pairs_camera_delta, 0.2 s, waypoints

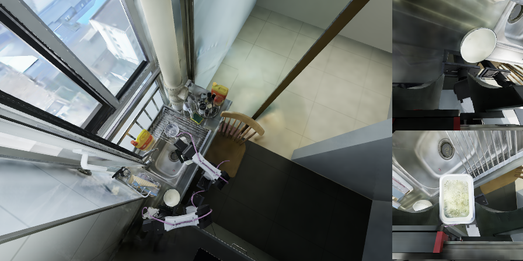R -59 192 1159, -15 15 98, 88 -44 20, 82. L -176 563 1085, -8 17 98, 23 -96 18, 62. Camera 1349, 0 -31 -95

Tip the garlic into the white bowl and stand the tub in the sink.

R: position x=-60 y=+92 z=-40 rotation rx=-4.4 ry=+8.1 rz=+11.0 grip=-25 | L: position x=-40 y=+64 z=-63 rotation rx=-6.8 ry=-7.7 rz=-25.6 grip=+18
